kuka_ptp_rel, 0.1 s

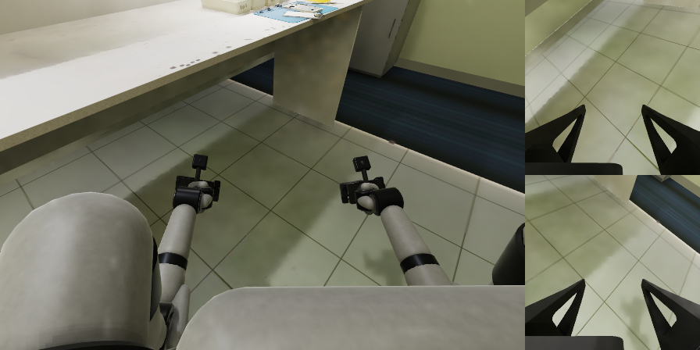R joints 6 15 -1 -98 1 40 -1, 593 -265 -402, 75 -9 -66, 4 -98 18, 89. L joints 5 13 0 -98 0 40 0, 598 275 -395, 75 12 -64, -1 -98 -20, 89. Torso joints 294. Base. Camera 63 62 213, 69 0 -72, 0 -100 0

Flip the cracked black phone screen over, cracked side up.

SET_torso({t1 6.9})
